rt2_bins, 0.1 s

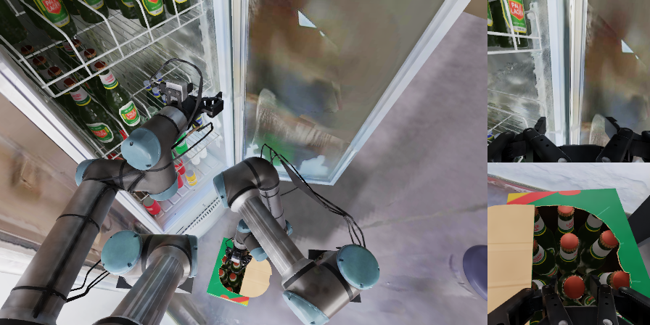R 95 21 260, -40 13 -91, 30 95 0, 52. L 417 121 1167, 90 -29 -31, -31 -95 0, 88. Camera -128 -7 1695, 51 1 -86, 5 -100 2

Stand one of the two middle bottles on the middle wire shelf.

0 128 128 128 128 128 128 103 128 128 128 128 128 128 0
